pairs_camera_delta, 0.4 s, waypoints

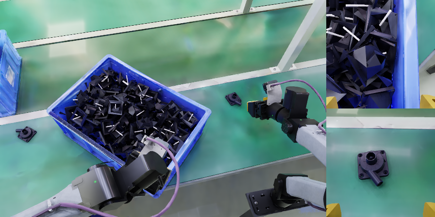R 358 -25 959, -28 -35 90, 95 -23 20, 57. L -25 156 719, 34 -11 93, 86 43 -26, 57. Camera 909, 0 -54 -84

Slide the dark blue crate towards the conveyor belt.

R: position x=+10 y=+2 z=-5 rotation rx=+2.8 ry=-0.3 rz=-2.6 grip=+1 | L: position x=+22 y=+3 z=+6 rotation rx=+1.6 ry=+2.0 rz=+0.9 grip=+1
